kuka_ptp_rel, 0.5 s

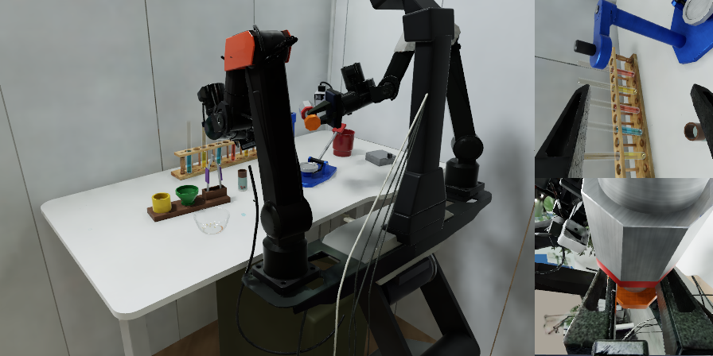R joints 34 105 -38 -50 44 62, 279 1 228, 16 96 -23, 14 -25 -96, 23. L joints -7 101 -31 -47 -61 88, 325 144 215, 32 -92 -22, -48 4 -88, 67. Camera -496 756 501, 73 -57 -39, -61 -79 0

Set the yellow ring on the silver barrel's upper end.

R: PTP_REL {A1 1.65, A2 -1.27, A3 1.18, A4 4.68, A5 -14.17, A6 -9.90}
R: GRIP(12.3)
L: PTP_REL {A1 7.66, A2 0.92, A3 -7.54, A4 22.65, A5 1.04, A6 3.66}
L: GRIP(68.4)
